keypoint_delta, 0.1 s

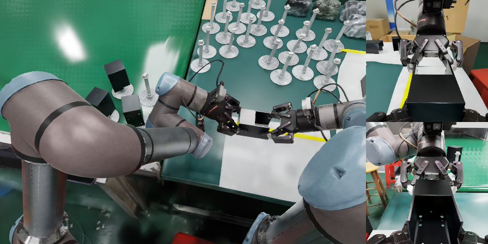R 238 740 438, -85 50 17, 20 0 98, 63. L 182 739 449, 85 49 -18, -20 -1 -98, 63. Camera 880, -3 85 53, 100 4 0

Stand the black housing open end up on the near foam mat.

R502495500514511537498511459 L499491499489509477498509525
